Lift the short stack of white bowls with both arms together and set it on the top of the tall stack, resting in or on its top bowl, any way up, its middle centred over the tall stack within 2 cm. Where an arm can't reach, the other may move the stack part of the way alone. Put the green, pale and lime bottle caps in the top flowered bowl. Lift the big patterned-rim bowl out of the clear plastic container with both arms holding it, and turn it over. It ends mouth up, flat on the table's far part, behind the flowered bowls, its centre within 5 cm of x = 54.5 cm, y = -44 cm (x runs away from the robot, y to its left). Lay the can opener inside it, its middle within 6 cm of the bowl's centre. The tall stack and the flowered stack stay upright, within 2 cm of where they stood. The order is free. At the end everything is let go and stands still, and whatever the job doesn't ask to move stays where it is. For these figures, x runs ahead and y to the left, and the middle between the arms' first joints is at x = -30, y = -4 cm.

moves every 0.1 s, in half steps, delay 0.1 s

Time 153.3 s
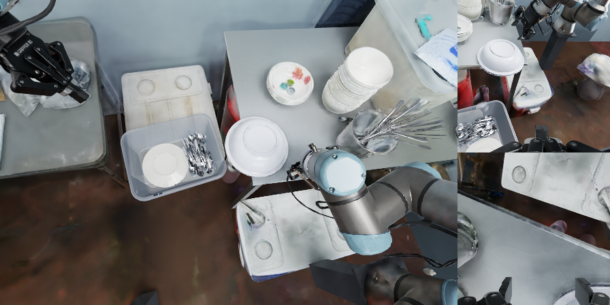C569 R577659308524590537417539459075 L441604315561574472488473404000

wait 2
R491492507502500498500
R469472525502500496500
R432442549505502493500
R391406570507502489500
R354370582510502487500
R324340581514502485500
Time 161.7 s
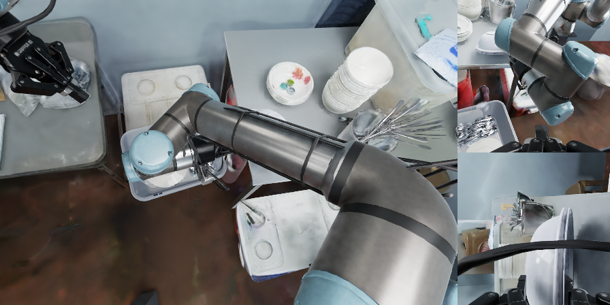C569 R534644319592515535486599494043 L441604315561574472488473404000

R525460511502500496493
R525462511502500496493
R527462511502500498491
R529462511502500498494
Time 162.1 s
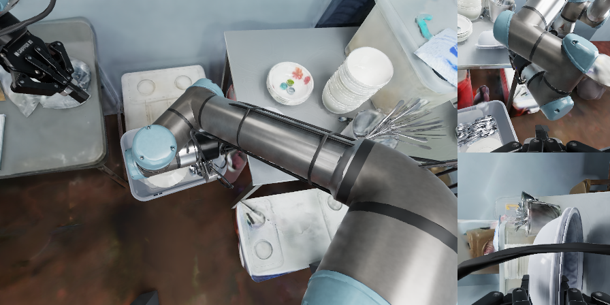C569 R536640320593513535487599495036 L441604315561574472488473404000

R531462512502500498494
R533462512500500496494
R535464514500500496490
R537464514500500496493
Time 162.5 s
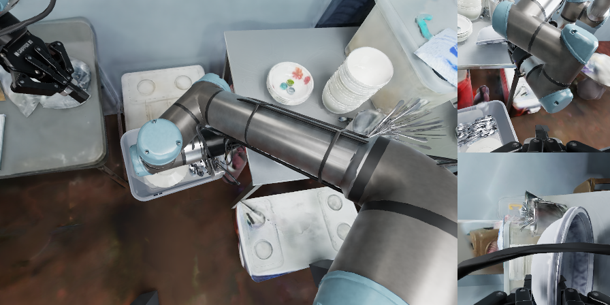C569 R540636321593512536489599496030 L441604315561574472488473404000

R538466516502500496493
R538466516502500496493
R540468517502500496491
R540470517502500498495
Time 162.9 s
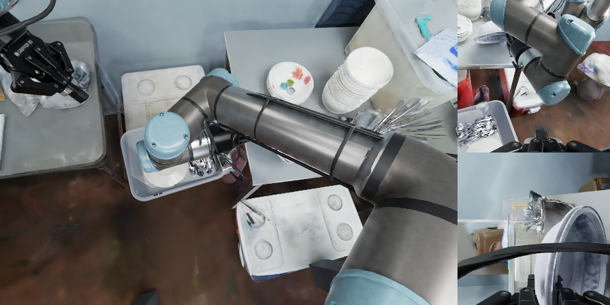C569 R544632323593510536490599496023 L441604315561574472488473404000

R543470515502500498495
R541472515502500498495
R535476512
R533478512500500498483
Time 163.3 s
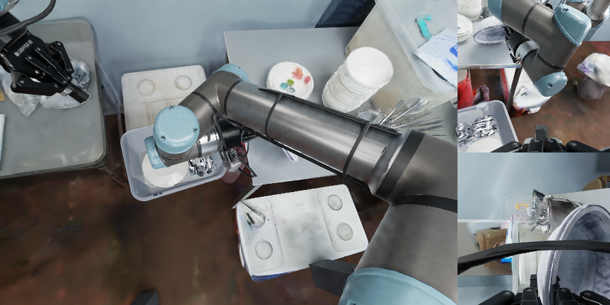C569 R549629325593509536491600497018 L441604315561574472488473404000

R531480512500500498483
R531482512500500498483
R529484511
R525486511500500500490
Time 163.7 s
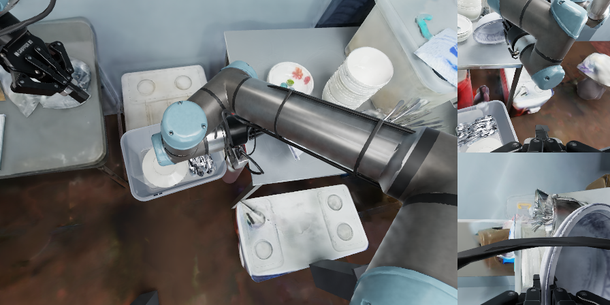C569 R552627326593508536492600497011 L441604315561574472488473404000

R519482508500500500490
R511478505500500500490
R508468503
R504460500
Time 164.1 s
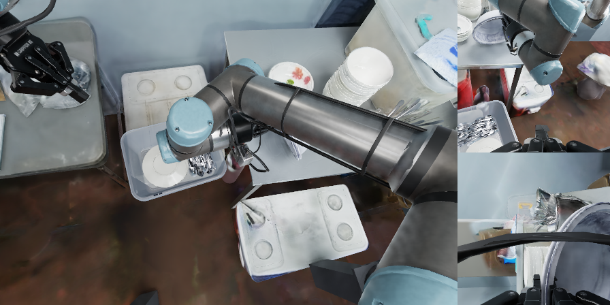C569 R555625327593508536493600497011 L441604315561574472488473404000

R504452500
R502452502
R502462502
R502474502
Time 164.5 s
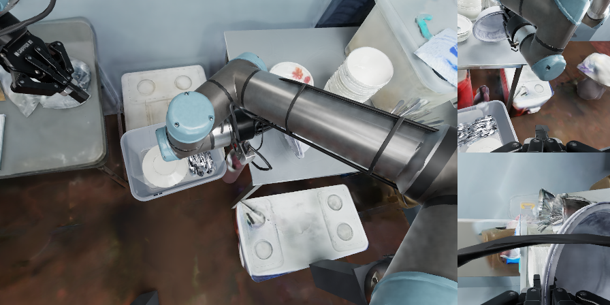C569 R555621327593508536493600497011 L441604315561574472488473404000

R502484502
R502490502
R502492502
R502492500
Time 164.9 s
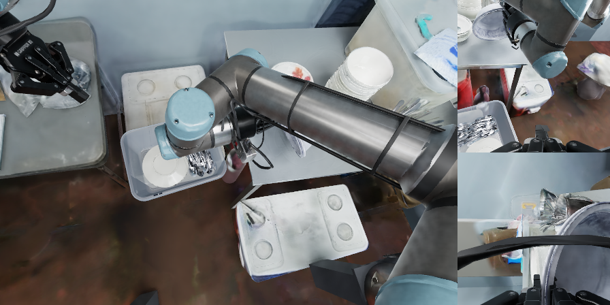C569 R555619327593508536493600497011 L441604315561574472488473404000

R502494500
R500496500
hold
hold
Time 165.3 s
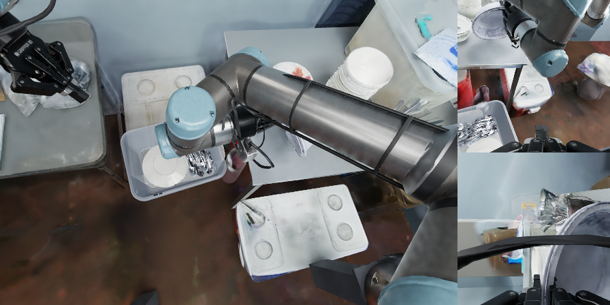C569 R555618327593508536493600497011 L441604315561574472488473404000

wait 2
R504498500502504504490
R516492500507516511490
R532482500514534522490
R548472501520554534490
R558466501529574548490
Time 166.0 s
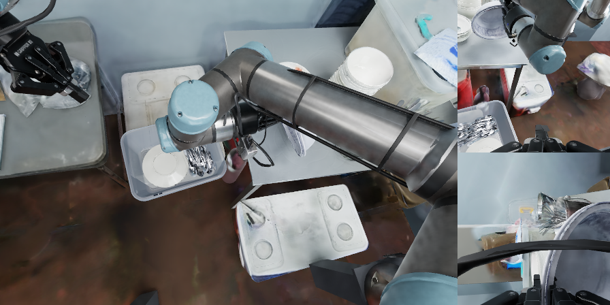C569 R557617327595511530488599500011 L441604315561574472488473404000

R558464505535592560490
R549462510540606573490
R530460523545614586490
R507454541546618594490
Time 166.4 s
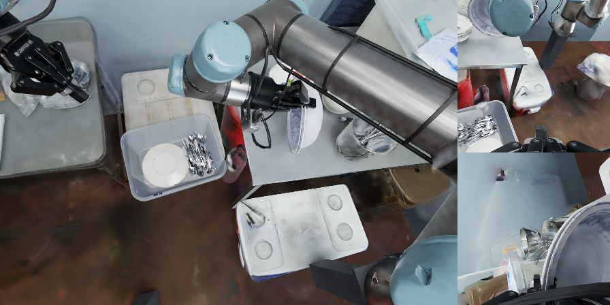C569 R564613327595531499470593521011 L441604315561574472488473404000

R485444565549616600490
R466430589549610602490
R456414608549600600490
R452400619546588594490
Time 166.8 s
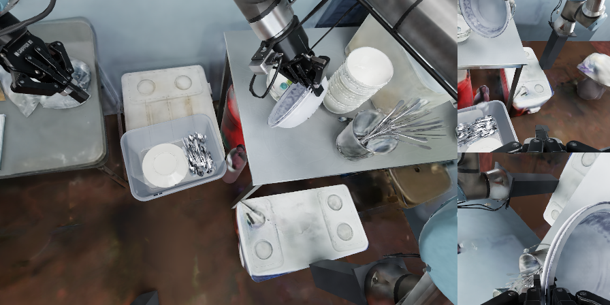C569 R564607333566568468455569557011 L441604315561574472488473404000

R456394620543574583490
R464398607537558569490
R474416584528542552490
R484442557518526534490
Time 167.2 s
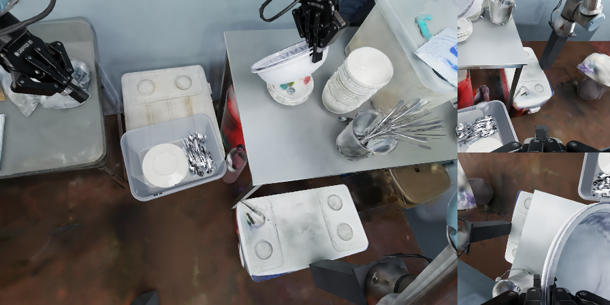C569 R559595347526591467459541581011 L441604315561574472488473404000

R490464533510514519490
R494482517505508511490
R497492510504504504490
R498496504
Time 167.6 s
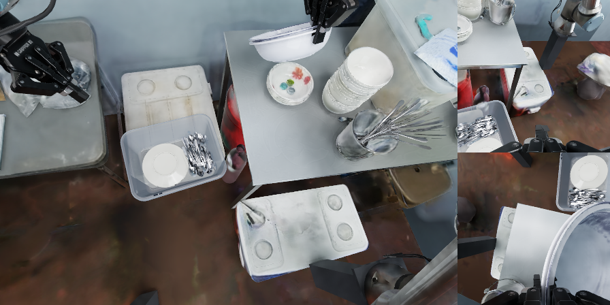C569 R557590352513595471462532587011 L441604315561574472488473404000

hold
hold
hold
hold
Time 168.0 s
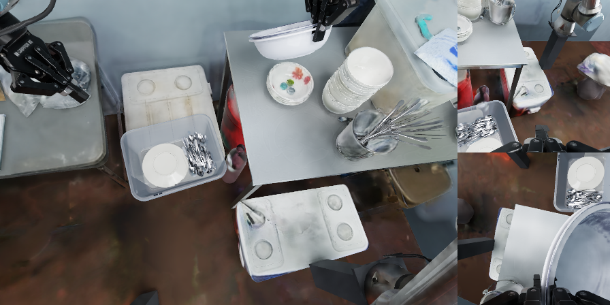C569 R557589353512595472462531587011 L441604315561574472488473404000

hold
R502506504
R502516516502506496490
R502530534507514493490
R504552557514524487490
R505574579518534482490
R507594599525544479490
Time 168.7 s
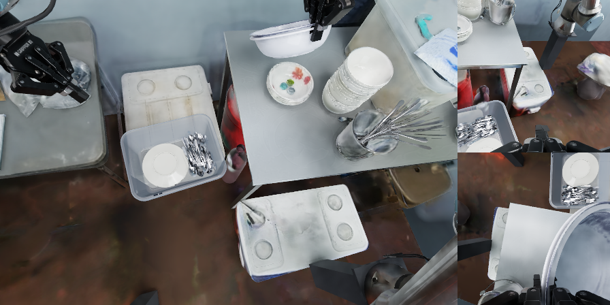C569 R557592356513596474467529590011 L441604315561574472488473404000

R509612618531552475490
R511626630537560474490
R512638640543568473490
R514648644547574475490
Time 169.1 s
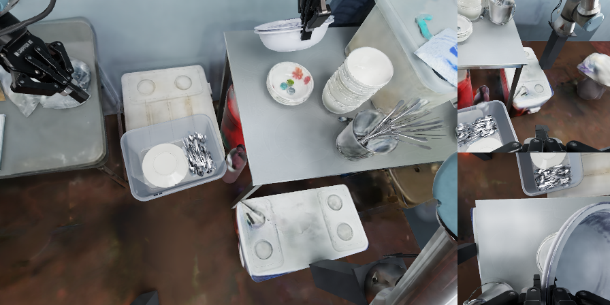C569 R558604369518597483489519598011 L441604315561574472488473404000

R516654647551580476490
R518656645555582478490
R520656639557584480490
R523652631558584484490
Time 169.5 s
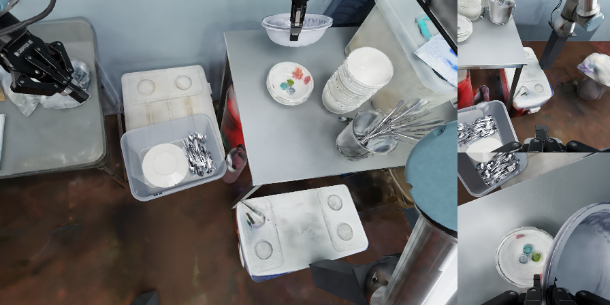C569 R560622387525597496523498597011 L441604315561574472488473404000

R524646622558582486490
R526638610557580490490
R525628597555576492490
R525616585553570496490
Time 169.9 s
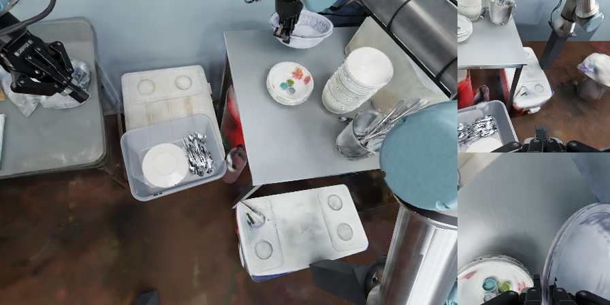C569 R563639402532594510553474580011 L441604315561574472488473404000

R522604571547562497490
R520588557540552499490
R515572544532542500490
R511552529524530501490
